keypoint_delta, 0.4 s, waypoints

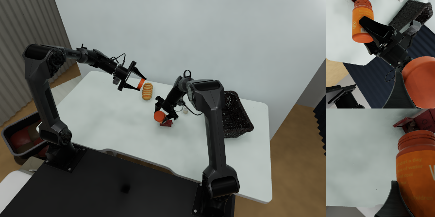R -8 745 670, -44 90 -3, 65 30 -70, 54. L -100 575 720, 83 55 -8, 47 -60 65, 52. Camera 846, 0 72 70, 100 -1 0

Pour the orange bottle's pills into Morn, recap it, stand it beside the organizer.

R479483476567526514525502582 L499501500496506494505494506
